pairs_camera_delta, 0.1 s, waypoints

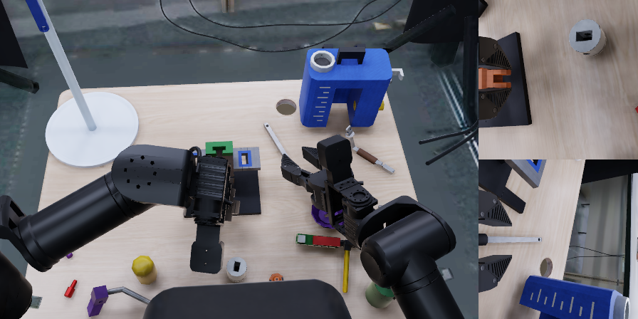R 120 -4 1007, -35 -38 86, 91 -35 22, 39. L -40 91 940, 7 14 99, -99 -11 9, 25. Camera 906, 0 -54 -84

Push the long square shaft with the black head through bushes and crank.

R: position x=+6 y=+28 z=+13 rotation rx=-0.4 ry=+0.5 rz=-0.2 | L: position x=+0 y=-1 z=+0 grip=-25
